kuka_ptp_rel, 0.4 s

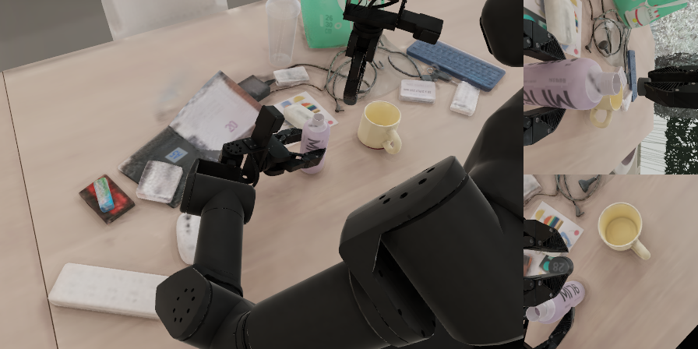R joints -92 -44 92 -98 9 -63 83, 379 -138 197, 1 -1 -100, -46 89 -2, 29. L joints -33 36 -56 -88 27 1 -53, 390 -49 86, -8 -94 -33, -100 9 0, 60. Camera 1 441 786, 46 -39 -80, -64 -76 0

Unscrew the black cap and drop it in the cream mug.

R: PTP_REL {A1 6.61, A2 -17.87, A3 -0.85, A4 -6.97, A5 9.73, A6 4.58, A7 -7.31}
R: GRIP(0.0)
L: PTP_REL {A1 -0.19, A2 0.06, A3 -0.05, A4 -0.11, A5 0.12, A6 0.91, A7 -0.23}
L: GRIP(98.2)
